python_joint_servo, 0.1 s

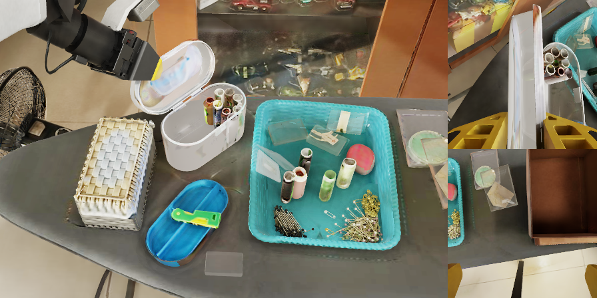R joints -13 77 98 -84 -6 -10, 275 -352 304, 47 1 -88, -1 -100 -1, 94. L joints 2 113 89 -45 40 19, 451 223 127, 32 -63 -71, -50 -75 44, 21. Camera -124 -1 709, 60 12 -79, 18 -98 0
right.servo_j([-0.219, 1.340, 1.717, -1.465, -0.105, -0.179])
right.gripper.move(0.094)
left.servo_j([0.041, 1.968, 1.559, -0.779, 0.699, 0.336])
left.gripper.move(0.021)

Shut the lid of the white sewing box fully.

left.servo_j([-0.017, 1.894, 1.474, -0.693, 0.526, 0.353])
left.gripper.move(0.016)
